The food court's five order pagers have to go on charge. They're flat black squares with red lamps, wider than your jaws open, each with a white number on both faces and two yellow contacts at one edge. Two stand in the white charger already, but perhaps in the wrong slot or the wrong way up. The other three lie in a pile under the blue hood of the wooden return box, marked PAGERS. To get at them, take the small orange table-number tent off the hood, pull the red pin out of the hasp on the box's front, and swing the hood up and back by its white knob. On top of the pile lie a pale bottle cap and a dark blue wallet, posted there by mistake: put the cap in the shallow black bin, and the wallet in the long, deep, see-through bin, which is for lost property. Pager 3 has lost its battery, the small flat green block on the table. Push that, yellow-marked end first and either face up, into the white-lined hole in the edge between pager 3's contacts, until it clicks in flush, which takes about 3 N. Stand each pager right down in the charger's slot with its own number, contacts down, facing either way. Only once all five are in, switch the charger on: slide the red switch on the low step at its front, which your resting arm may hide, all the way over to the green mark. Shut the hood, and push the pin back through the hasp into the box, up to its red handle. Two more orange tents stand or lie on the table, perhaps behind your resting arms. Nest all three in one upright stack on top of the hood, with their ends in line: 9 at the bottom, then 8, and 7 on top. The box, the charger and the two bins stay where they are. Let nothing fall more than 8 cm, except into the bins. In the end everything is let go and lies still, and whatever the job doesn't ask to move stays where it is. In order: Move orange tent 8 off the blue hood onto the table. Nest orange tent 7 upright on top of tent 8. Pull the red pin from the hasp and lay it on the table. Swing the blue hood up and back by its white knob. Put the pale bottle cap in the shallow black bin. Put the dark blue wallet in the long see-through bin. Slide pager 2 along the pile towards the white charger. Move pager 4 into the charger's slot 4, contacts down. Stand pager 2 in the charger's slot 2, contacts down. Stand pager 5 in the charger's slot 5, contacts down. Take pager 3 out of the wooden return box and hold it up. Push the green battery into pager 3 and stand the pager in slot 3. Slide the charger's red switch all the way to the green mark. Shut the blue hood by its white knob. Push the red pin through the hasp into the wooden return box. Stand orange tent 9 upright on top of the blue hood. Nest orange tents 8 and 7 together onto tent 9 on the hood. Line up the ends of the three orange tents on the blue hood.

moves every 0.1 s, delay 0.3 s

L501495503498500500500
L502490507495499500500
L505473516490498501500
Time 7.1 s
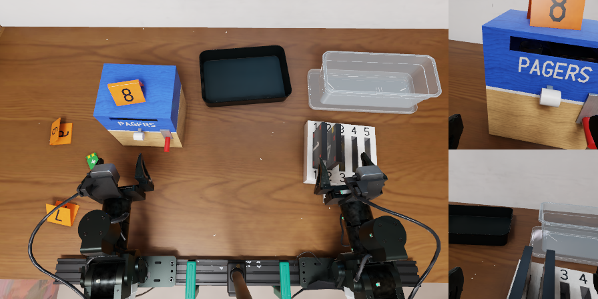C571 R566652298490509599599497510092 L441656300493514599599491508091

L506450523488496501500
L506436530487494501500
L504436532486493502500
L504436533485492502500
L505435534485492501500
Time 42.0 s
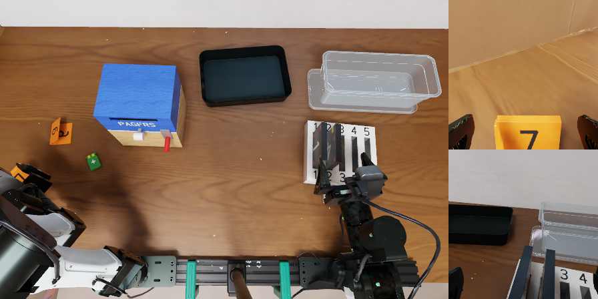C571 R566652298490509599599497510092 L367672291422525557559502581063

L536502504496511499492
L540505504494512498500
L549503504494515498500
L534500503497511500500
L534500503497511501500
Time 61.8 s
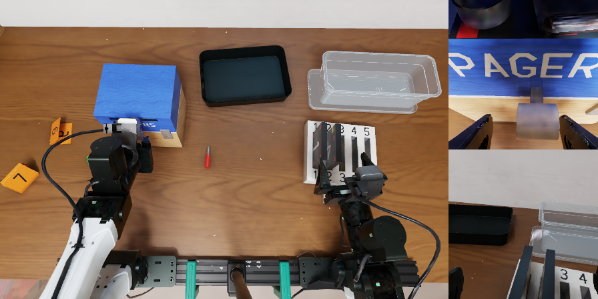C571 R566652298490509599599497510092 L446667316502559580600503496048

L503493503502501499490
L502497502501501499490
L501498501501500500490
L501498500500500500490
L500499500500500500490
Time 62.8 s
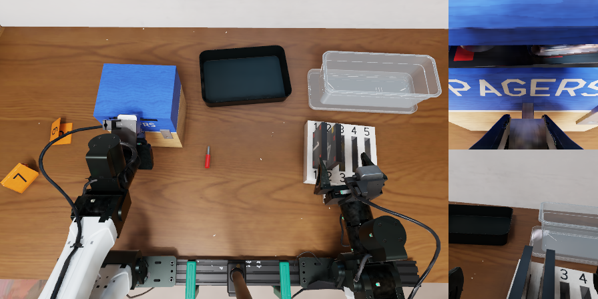C571 R566652298490509599599497510092 L447664318504557582600502494022

L500502499499500500495
L500501499500500500505
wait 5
L500490501499500500500
L500478503
L500462510498500500500
L501451516499500500500
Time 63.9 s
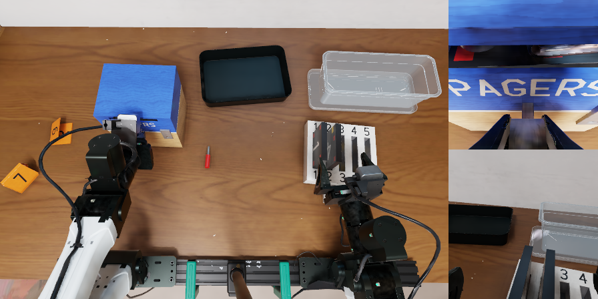C571 R566652298490509599599497510092 L447663318504558581600502494022

L502447524500500500500
L502449529500500500500
L501452535500499500500
L502454540500499500500
L502461544499499500500
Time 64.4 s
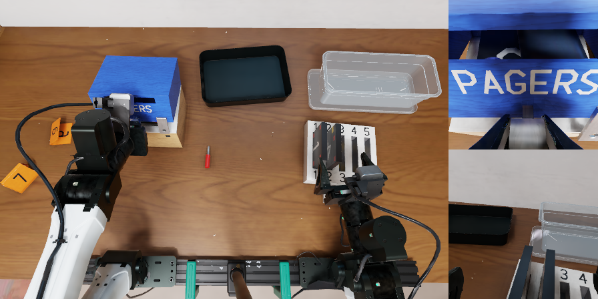C571 R566652298490509599599497510092 L448648323504563578600501494022

L502466546499500500500
L503473547499500500500
L503479545
L502485536499499500500
L502490536
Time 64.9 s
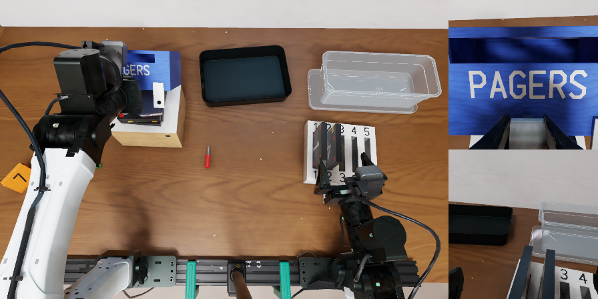C571 R566652298490509599599497510092 L448632340504565576600501494022

L502491540499500500500
L503493537
L503496537499500500500
L502499534
L502500535
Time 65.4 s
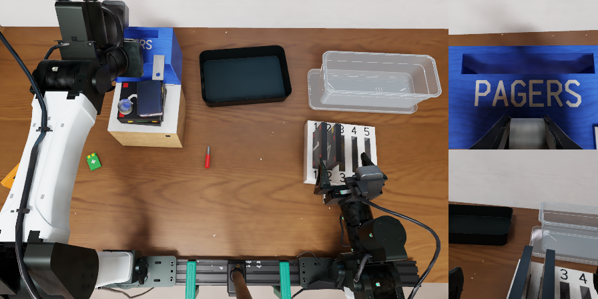C571 R566652298490509599599497510092 L449629356504567574600501494022

L502499525
L502500521500499500500
L501500519
L502501520
L502500517501500500500
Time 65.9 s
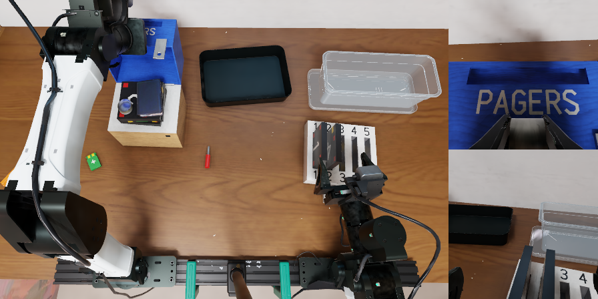C571 R566652298490509599599497510092 L449630367504569572600501494022

L502500514
L502500514
L502500514501500500500
L501500514
L501499513
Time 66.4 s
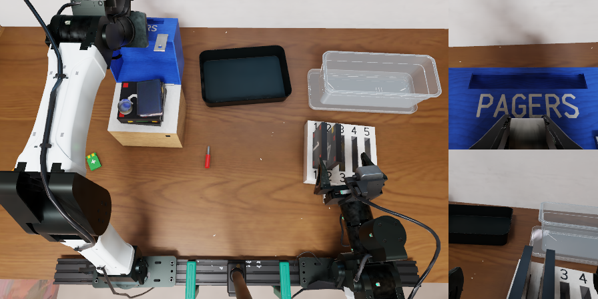C571 R566652298490509599599497510092 L450631371504570572600501494022

L501498510
L501498508
L501497506
L501497506
L501497506
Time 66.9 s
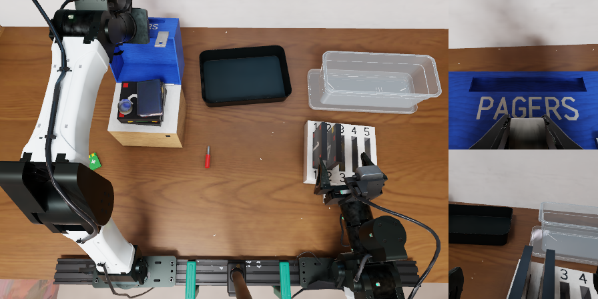C571 R566652298490509599599497510092 L450632373504570571600501494022

L501497506
L501497505
L501497504
L501496503
L501496502
L501496501
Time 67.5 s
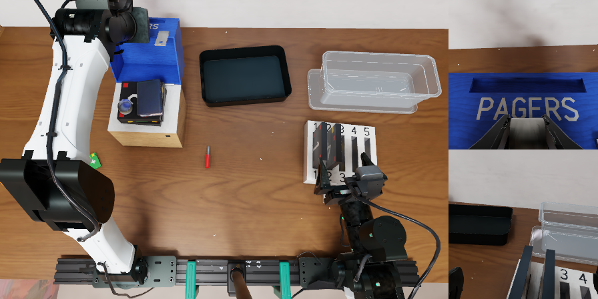C571 R566652298490509599599497510092 L450632374504570571600501494022

L501496501
L501496501
L501496501
L501496501
L501496501
L501497501
L501497501
L501497501
L501497501
L501497501
L501497500
L501497500500500500533
L501497500500500500533
L499506497497499500517
L494520493493498501500
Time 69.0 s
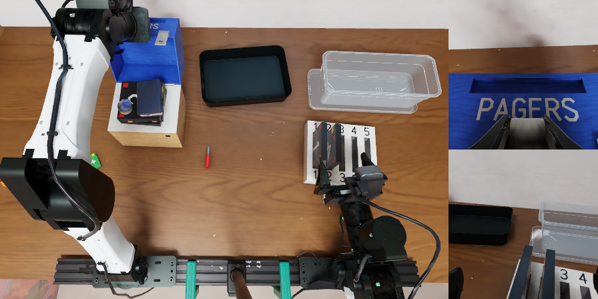C571 R566652298490509599599497510092 L450630375504568573600501493037

L494513485493498501500
L494504477494499501500
L491495467496504500500
L488483459500508500500
L483488457502515500500
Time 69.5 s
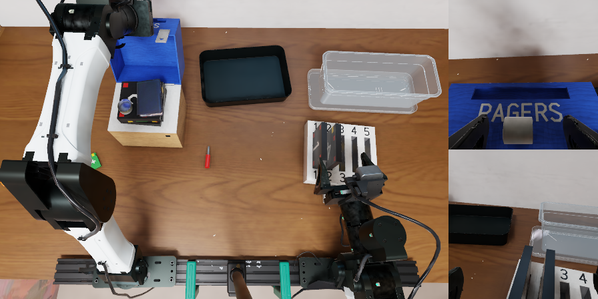C571 R566652298490509599599497510092 L451630374504569572600501493054

L482500460502522501500
L485513463501527501500
L489520465500531501500
L492519464502532500500
L493514463503533499500
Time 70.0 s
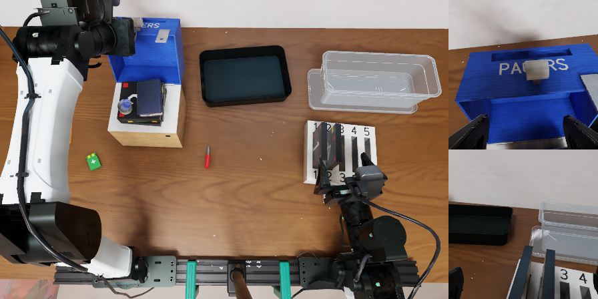C571 R566652298490509599599497510092 L443628358516569570597501477054

L494512461504534499500
L494510462506534499500
L494510462507534499500
L494509464508534499500
L492511466509534499500
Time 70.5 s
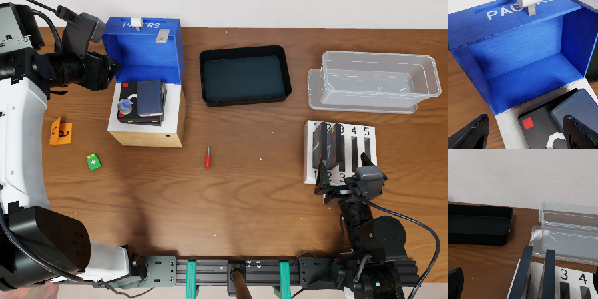C571 R566652298490509599599497510092 L435635344540570559584497446054

L490511473510533499500
L492505486512526500500
L492502490514523501500
L493501489512521500500
L492503490510517499500
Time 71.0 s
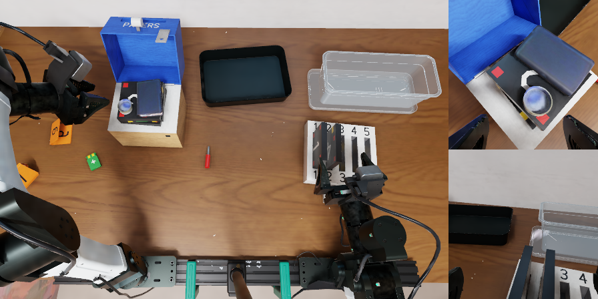C571 R566652298490509599599497510092 L432640330559569543563493423054

L493505496509513499500
L497504498507510499500
L501503501506506498500
L503503503504504497500
L505504504502502496500
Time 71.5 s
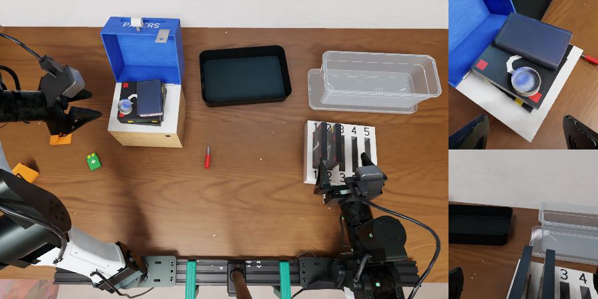C571 R566652298490509599599497510092 L430642326566567535547500412054

L507505504501501496500
L507507504501501496500
L509508502500501495500
L510508501499500494500
L510507501498500494500
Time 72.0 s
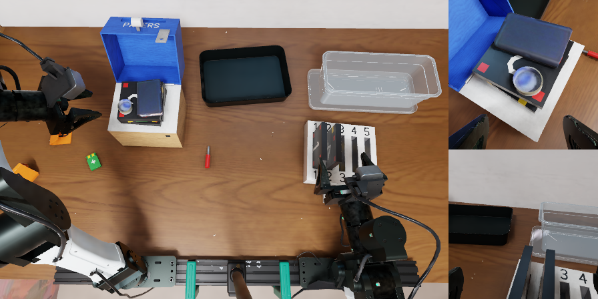C571 R566652298490509599599497510092 L430642327565566536545505411054

L510505501498499494500
L509504501499499495500
L508504499499499495500
L507502498499500495500
L507500498499500495500
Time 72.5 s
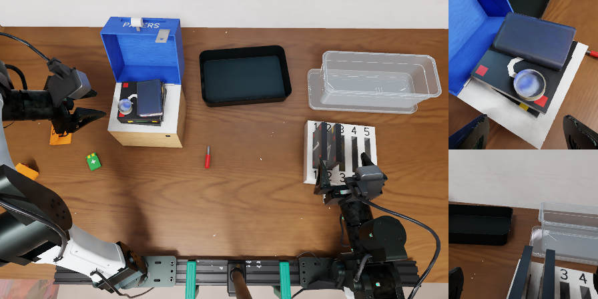C571 R566652298490509599599497510092 L431644328566566536544505410054

L506499498500500495500
L506499498500500495500
L506500498499500496500
L504499499
L502499499
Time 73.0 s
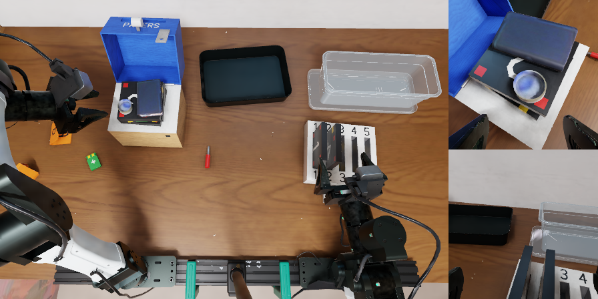C571 R566652298490509599599497510092 L432645328567565536545503411054

hold
hold
hold
L503506502
L506510504
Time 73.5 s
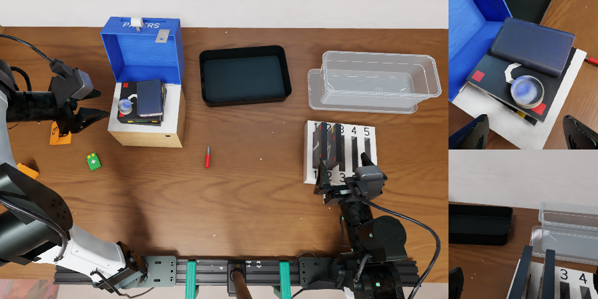C571 R566652298490509599599497510092 L433645328568564536545503411054

L511514507
L513513508
L512511507
L508504505
L506501504
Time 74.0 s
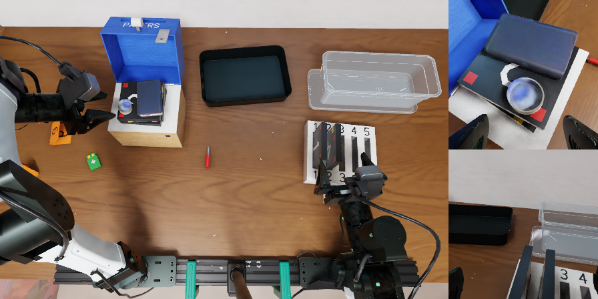C571 R566652298490509599599497510092 L436650329569564534544501410054

L505501505
L506502504
L506502504
L505501504
L504500504
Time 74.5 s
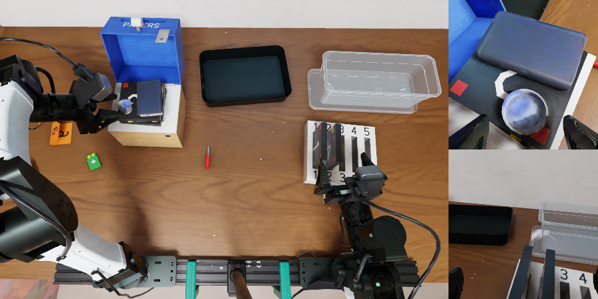C571 R566652298490509599599497510092 L440653331569564534544500410054

L504500504
L502498503
L501497502
L499497501
L499497501
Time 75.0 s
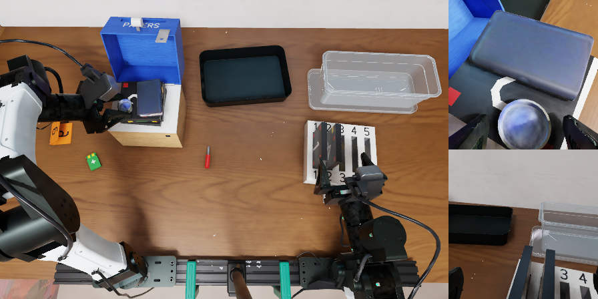C571 R566652298490509599599497510092 L442655332569564534545499410054

L499497502
L499497502
L499497501502500501495
L499498501501500501495
L499499500501500501492
L499500500500500501492
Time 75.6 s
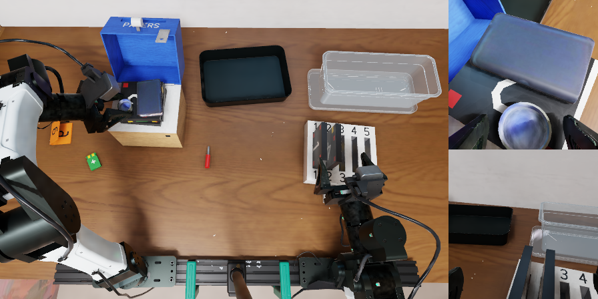C571 R566652298490509599599497510092 L442654332569563535545500411051

L499500500500500501492
L499501500500500501492
L499501500500500500492
L500500500500500500492
L500500500500500500492
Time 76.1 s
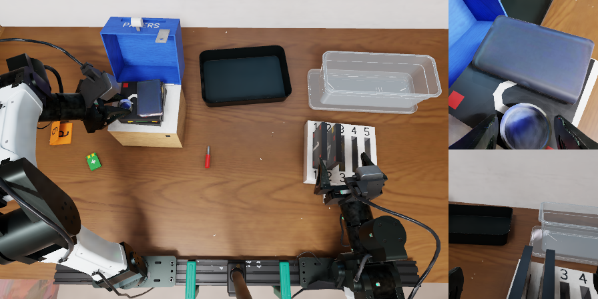C571 R566652298490509599599497510092 L442654332569564535545501411037

L500500500500500500492
L500500500500500500495
L500500500500500500506
hold
hold
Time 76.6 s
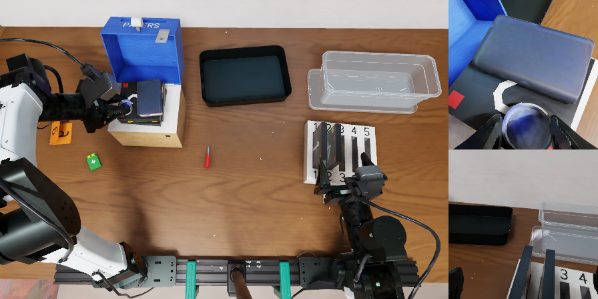C571 R566652298490509599599497510092 L442654332569564535545501411034

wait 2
L500493500
L500486500
L502471495500498501500
L504457492502496501500
L511447483503491502500
L516444475502487502500
L524456477498483500500
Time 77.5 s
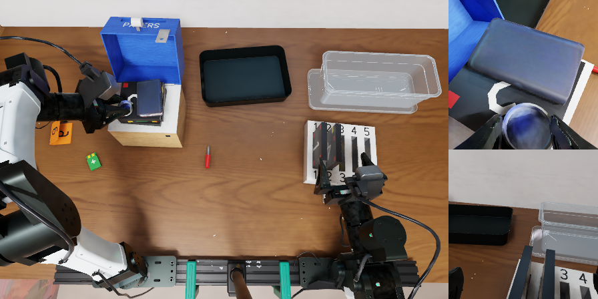C571 R566652298490509599599497510092 L443647329567564536547500412034

L528472483494481498500
L531494500491479496500
L531509512489477495500
L523516513488478495500
L520520516487478496500
